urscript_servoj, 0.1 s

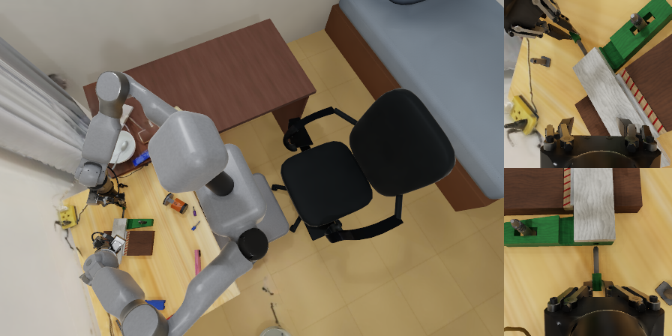R joints -123 -36 71 100 65 -38 -34, 474 -225 -1, 11 24 -96, 91 -42 0, 13. L joints 126 74 -78 -89 -26 -3 26, 559 -84 52, 27 -45 -85, -42 74 -53, 63. Camera -7 210 1188, -13 -28 -95, -90 43 0
servoj([-2.1388, -0.6303, 1.2317, 1.7496, 1.1392, -0.6695, -0.5859]) # right
rq_move(216) # right
servoj([2.1927, 1.2904, -1.3600, -1.5597, -0.4590, -0.0571, 0.4487]) # left
rq_move(71) # left

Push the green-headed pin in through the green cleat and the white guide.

servoj([-2.1363, -0.6279, 1.2294, 1.7539, 1.1388, -0.6725, -0.5829]) # right
rq_move(255) # right
servoj([2.1959, 1.2889, -1.3642, -1.5617, -0.4587, -0.0583, 0.4480]) # left
rq_move(72) # left
